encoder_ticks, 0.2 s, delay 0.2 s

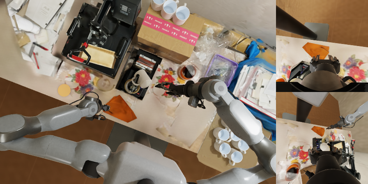R joints 38 48 -68 101 17 32 -59, 392 53 348, -17 58 -80, 6 82 58, 88. L joints 51 14 32 -132 58 -23 28, 171 332 105, 1 -16 -99, -15 97 -16, 50. Camera 284 145 1331, 5 2 -100, 37 -93 0
2476,2595,1273,3198,2239,2414,1380,88,2627,2211,2406,548,2713,1783,2364,50

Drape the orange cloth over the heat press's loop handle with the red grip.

2476,2595,1273,3198,2239,2414,1380,89,2677,2164,2444,543,2918,1814,2396,50
